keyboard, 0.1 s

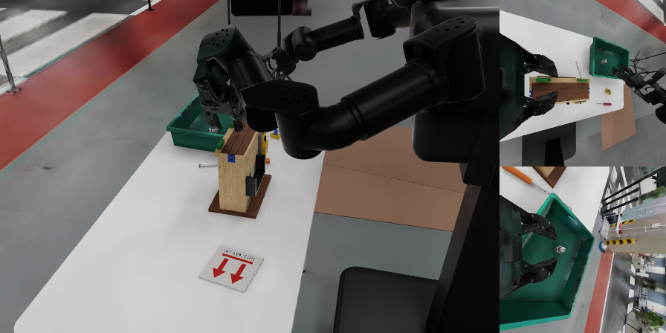R -74 729 1541, -75 64 -14, -18 0 98, 50. L -58 601 1135, 12 86 49, 97 0 -24, 40. Camera 837, 0 54 84, 100 0 0

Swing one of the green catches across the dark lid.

L> a10 s7 i1 x32
